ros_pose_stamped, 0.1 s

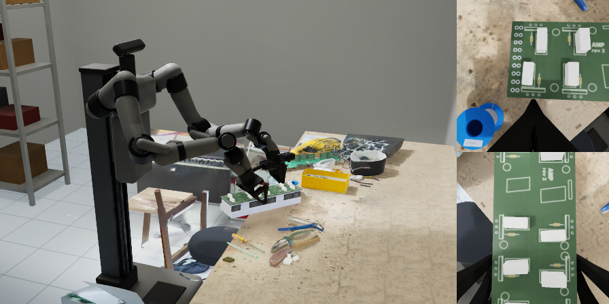R 542 -79 62, 29 36 -89, 76 -64 -1, 82. L 597 68 59, 43 -35 -83, -62 -78 0, 0. Camera 1003 -1653 833, -32 88 -34, 94 34 0
right_pose: {position: {x: 0.5421, y: -0.0792, z: 0.0618}, orientation: {x: -0.882, y: -0.408, z: -0.213, w: 0.106}}
right_gripper: {position: 0.0817}
left_pose: {position: {x: 0.5971, y: 0.0684, z: 0.0586}, orientation: {x: 0.904, y: -0.316, z: 0.272, w: 0.096}}
left_gripper: {position: 0.0000}

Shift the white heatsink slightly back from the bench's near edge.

right_pose: {position: {x: 0.5571, y: -0.0703, z: 0.0866}, orientation: {x: -0.842, y: -0.469, z: -0.234, w: 0.128}}
right_gripper: {position: 0.0599}
left_pose: {position: {x: 0.5829, y: 0.0645, z: 0.0605}, orientation: {x: 0.912, y: -0.292, z: 0.273, w: 0.090}}
